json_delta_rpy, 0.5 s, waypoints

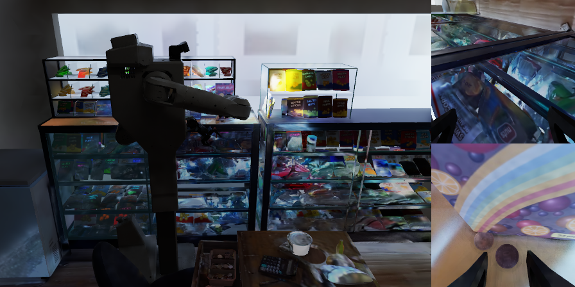R 420 367 34, -8 71 -69, 99 2 -10, 38. L 352 248 -100, 75 1 -66, -66 1 -75, 89. Camera 62 -1807 640, 13 93 -34, 99 -14 0

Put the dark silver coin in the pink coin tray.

{"right": {"position": {"x": -2.5, "y": 3.4, "z": -18.9}, "rotation": {"roll": -0.1, "pitch": 0.4, "yaw": 0.2}, "grip": 0.43}, "left": {"position": {"x": -1.0, "y": 2.2, "z": -0.2}}}
